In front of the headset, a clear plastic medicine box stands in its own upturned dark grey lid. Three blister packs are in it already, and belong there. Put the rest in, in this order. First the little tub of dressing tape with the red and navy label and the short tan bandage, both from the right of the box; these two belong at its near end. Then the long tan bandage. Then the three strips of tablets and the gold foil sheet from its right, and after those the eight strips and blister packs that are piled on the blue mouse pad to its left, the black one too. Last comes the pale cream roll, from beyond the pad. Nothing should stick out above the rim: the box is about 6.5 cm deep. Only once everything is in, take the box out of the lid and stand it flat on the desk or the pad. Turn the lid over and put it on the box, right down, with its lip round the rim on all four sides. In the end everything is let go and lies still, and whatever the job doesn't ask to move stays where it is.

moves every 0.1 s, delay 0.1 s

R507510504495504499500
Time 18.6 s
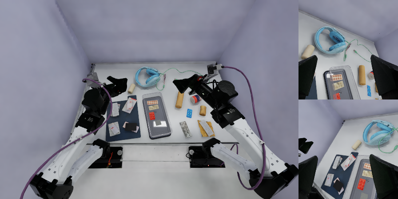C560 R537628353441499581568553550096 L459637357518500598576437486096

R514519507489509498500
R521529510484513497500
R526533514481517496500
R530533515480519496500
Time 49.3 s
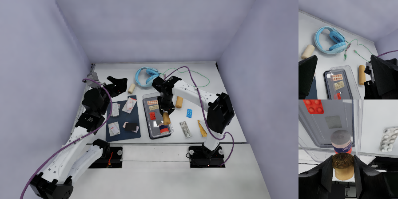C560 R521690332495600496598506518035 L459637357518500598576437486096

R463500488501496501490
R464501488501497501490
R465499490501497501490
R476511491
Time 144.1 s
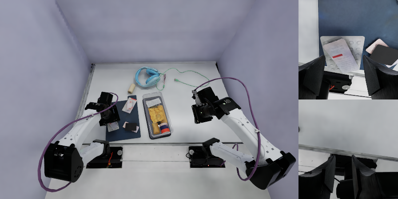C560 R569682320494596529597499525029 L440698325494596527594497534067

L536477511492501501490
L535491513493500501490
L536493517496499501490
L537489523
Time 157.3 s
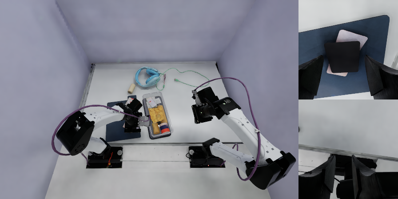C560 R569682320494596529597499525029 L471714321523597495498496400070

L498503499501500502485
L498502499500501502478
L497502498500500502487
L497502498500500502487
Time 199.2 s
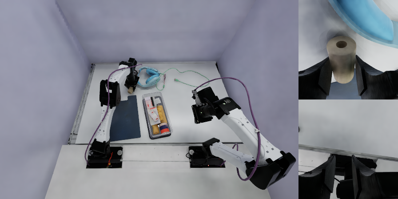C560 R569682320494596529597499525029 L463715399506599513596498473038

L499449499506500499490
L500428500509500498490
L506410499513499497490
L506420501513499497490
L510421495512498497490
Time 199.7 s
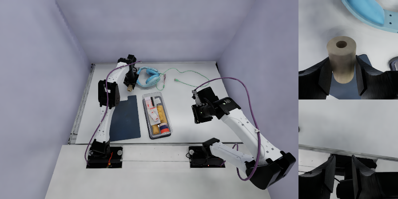C560 R569682320494596529597499525029 L463704399507598517596498473038

L519446485507494497490
L531465477502490496490
L541476469500487496490
L534481473499489496490
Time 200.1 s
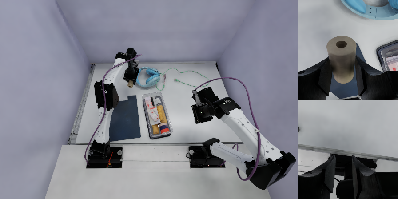C560 R569682320494596529597499525029 L468692396509597524597497476038

L532484474500487496490
L530484477501485496490
L534484474501484496490
L528481483503486496490
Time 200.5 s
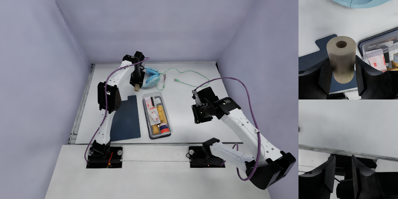C560 R569682320494596529597499525029 L479692388509598519599494485038

L534481482503487495490
L535482481503486495490
L537484478502484495490
L530484482503487496490
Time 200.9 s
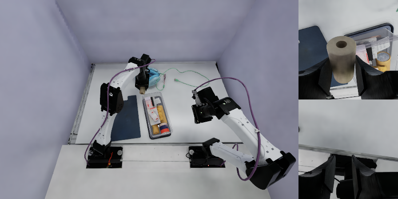C560 R569682320494596529597499525029 L489692382509598518600492495038

L532483481503486495490
L532483481503485495490
L536482478503483495490
L530482483503487495490
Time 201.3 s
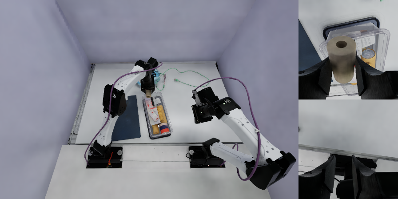C560 R569682320494596529597499525029 L499692375509598517599490506038

L532486481502487495490
L532488481502485495490
L526489484502486496490
L518501492503490497490
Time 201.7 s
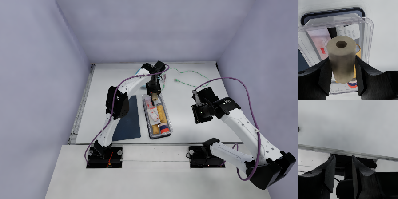C560 R569682320494596529597499525029 L509692369510598517598487516038

L510512499503493498490
L503511504503495498490
L503509507505496498490
L504506509506497497490
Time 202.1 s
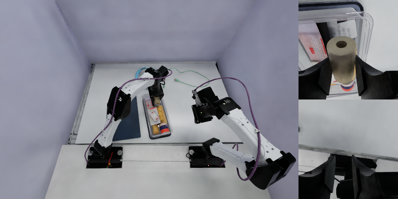C560 R569682320494596529597499525029 L512698366509598516597488520038

L504508508505497497490
L503503508505497498490
L504500508505497497490
L503500508505498498490
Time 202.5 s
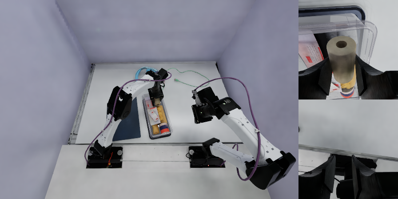C560 R569682320494596529597499525029 L512703366510598517597487520038

L501502505504498499490
L501502505503498499490
L501502505503498499490
L501503505503498499490
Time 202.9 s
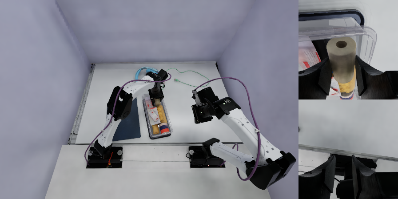C560 R569682320494596529597499525029 L513705367511598518597486520038

L501503504503498499490
L500501504503498500490
L500498504503498500490
L500496504502498500490
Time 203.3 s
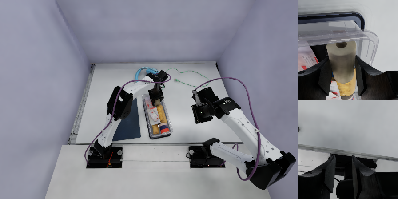C560 R569682320494596529597499525029 L513707367511598518597485520038

L500496504502498500490
L500496503502498500490
L500496503502498500490
L500496503
L501496502
L501496502
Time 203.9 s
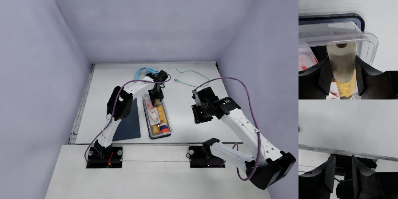C560 R569682320494596529597499525029 L513707368510598520597485522038

L501496501
L501496501
L501496501
L501497501
L501497501
L501497501
L501497501
L501497501
L501497501
L501497500
L501497501
L501497500
L501497501
L501497500
L501498500
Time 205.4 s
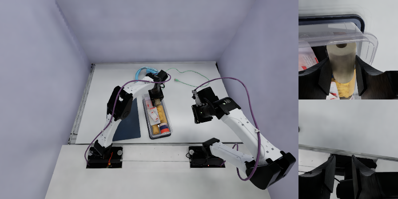C560 R569682320494596529597499525029 L513707368510597520596485522038

hold
hold
hold
hold
L499500500500500500514
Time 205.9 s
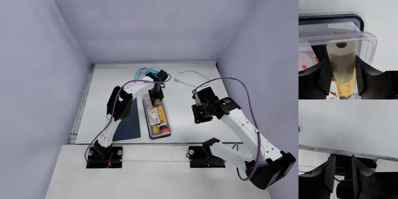C560 R569682320494596529597499525029 L513707368510597520596485522038

L498500500500500500508
L498497500500500500507
L499494499
L498483499
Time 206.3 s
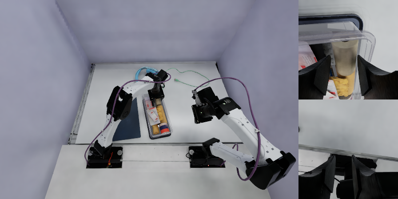C560 R569682320494596529597499525029 L513706368511597521596484522047

L498471498
L494460496
L490456493497500502500
L487467489496500503500
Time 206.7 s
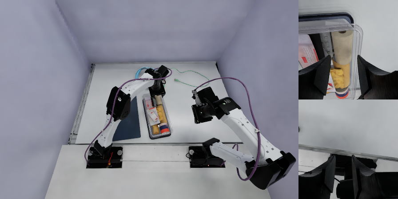C560 R569682320494596529597499525029 L515696370514596525596481521046

R491502504499500501500 L479483474495500504495
R483504508498500502500 L472499461494500505495
R479505511498500503500 L471507455493500505500
R470506517499501504500 L475510457495500503494
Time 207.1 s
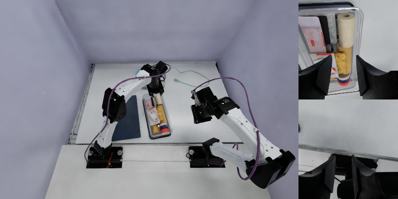C560 R568683320494596527596499526029 L510686365513596524596482522042

R462504522500502506500 L481513461498500501494
R455503526501502508500 L482520457
R463499523502502508500 L488519466
R463500523502503508500 L489517468499500500495
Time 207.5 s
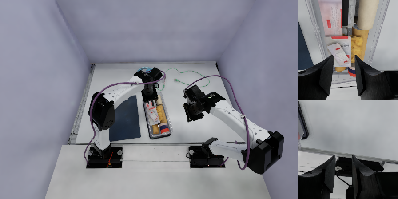C560 R559688324493598521596501527029 L502686352512597522596483522037

R461501522501502508500 L487517468499499500495
R454503525500502509500 L481522459
R462502520500501508500 L486518467497499502500
R462502520500502508500 L490516475
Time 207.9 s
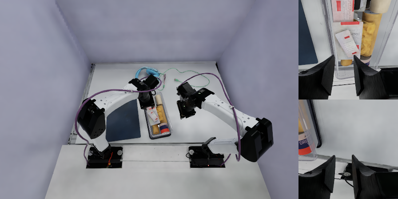C560 R550690329490598518596505526029 L498687342514596523596481522033

R463500519500502508500 L491517481498499502500
R462500519500501508500 L489522479497500504500
R464501517500501507500 L488520478497500504500
R473499512500501506500 L491517484497500504500
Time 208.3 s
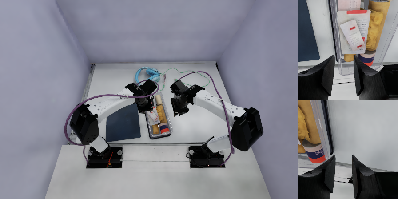C560 R541693334487598516596509525029 L495688336516596524595479522033

R476497511501501506500 L493516489497499504500
R479497510501501505500 L494517493497499504500
R480497509501500505500 L495518493497500505500
R481497508500500505500 L494518493497500505500
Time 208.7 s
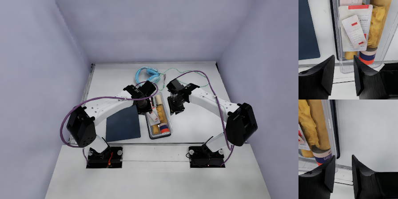C560 R536694337485598516596511524029 L495687334517596524595478522033

R482497508500500505500 L494518493497500505500
R482497507501500504500 L495516494497500504500
R482497507501500504500 L497511497497500503500
R484496506501500504500 L499507499
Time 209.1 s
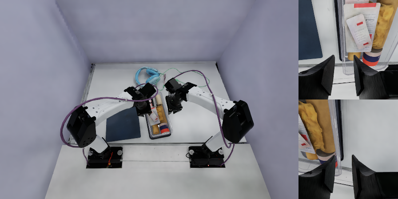C560 R533695338484598515596513524029 L494690333514596523596481522032

R487495505501500504500 L500505500
R490495504501500504500 L500504500
R491495503501500503500
R492495503501500503500
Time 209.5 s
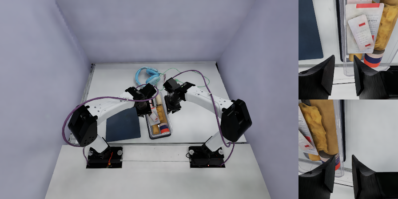C560 R532695339483597514596513524029 L494692333513597522596482522032

R492495503501500503500
R493496503
R495498501
R497499501
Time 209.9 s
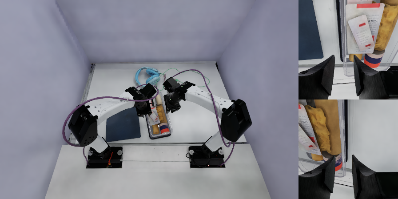C560 R530694340481597515596515524029 L493692333513597521596483522032

hold
hold
hold
hold
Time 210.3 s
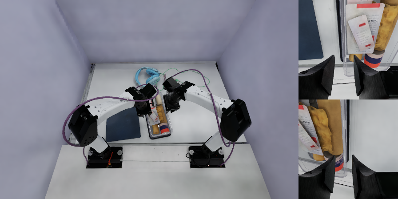C560 R529694340480597515596516524029 L494692333513597521596483522032

R498507501 L503506504
R496514502500501500500 L505512507
R496514502 L505512507
R497517501 L505513507
R500518499 L504512506
R501520497 L503514505
